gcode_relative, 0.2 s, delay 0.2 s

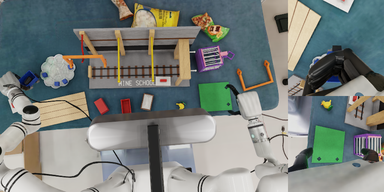R 292 -376 149, 34 39 -85, 91 8 40, 105, tips -2 71 141, -9 166 143, -18 70 92, -34 75 80, -51 77 69. L 461 526 98, 18 -22 -96, 75 66 -1, 46, tips 0 93 124, 16 134 147, 20 69 88, 37 74 78, 53 78 69. Camera 193 3 1127, 15 -1 -99, -10 -100 0

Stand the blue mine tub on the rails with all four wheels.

T2 G91 G1 X-9.0 Y-49.3 Z2.6 A-0.4 B-0.8 C-3.7 S0.0
